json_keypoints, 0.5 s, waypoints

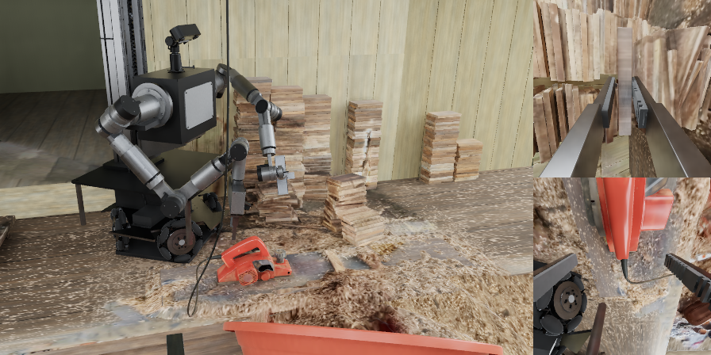R 303 -202 193, -10 -4 -99, 46 -89 -1, 92. L 306 331 201, -27 87 -42, 23 -36 -90, 16. Camera 942 -1615 951, -32 88 -34, 94 34 0
{"right": {"points": [314.4, -196.1, 312.5, 276.7, -151.9, 193.6, 328.4, -251.1, 192.9]}, "left": {"points": [338.1, 226.3, 250.7, 310.4, 324.1, 184.3, 302.0, 337.1, 216.9]}}

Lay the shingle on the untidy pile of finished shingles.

{"right": {"points": [313.7, -197.1, 309.7, 275.2, -153.6, 190.7, 326.7, -253.0, 190.4]}, "left": {"points": [336.0, 232.6, 239.9, 309.6, 322.8, 158.3, 296.7, 348.6, 217.9]}}
